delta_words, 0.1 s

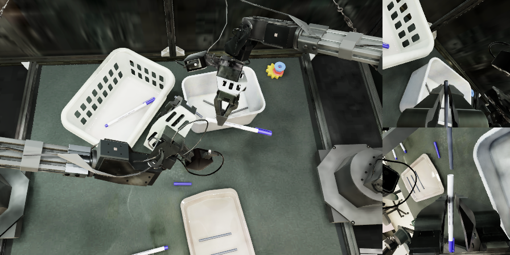R 75 643 297, -24 82 -53, 24 58 78, 8. L -24 618 332, 24 49 84, 58 -77 28, 4. Camera 796, 1 92 40, 100 -1 0

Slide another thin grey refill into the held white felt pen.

R close 8 L right 4 up 1 near 3 tipaway 0 close 4
